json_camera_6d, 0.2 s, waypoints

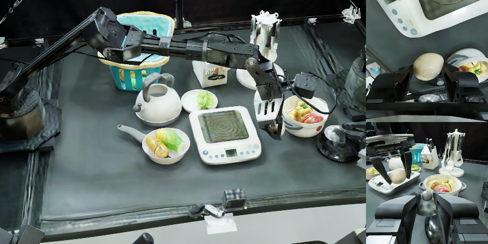R 370 17 1159, -69 -39 61, 72 -44 53, 17. L 224 9 1191, 39 71 59, 20 -69 70, 46. Camera 887, 0 -75 -66
{"right": {"position": [0.370, 0.017, 1.159], "rotation": [-0.062, -0.806, -0.589, 0.724, -0.443, 0.530], "gripper": 0.017}, "left": {"position": [0.224, 0.009, 1.191], "rotation": [-0.898, 0.154, 0.412, 0.200, -0.690, 0.695], "gripper": 0.046}}

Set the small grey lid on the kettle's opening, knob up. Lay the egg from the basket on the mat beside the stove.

{"right": {"position": [0.369, 0.017, 1.159], "rotation": [-0.062, -0.807, -0.588, 0.724, -0.442, 0.529], "gripper": 0.010}, "left": {"position": [0.232, 0.032, 1.205], "rotation": [-0.898, 0.156, 0.412, 0.198, -0.693, 0.693], "gripper": 0.038}}
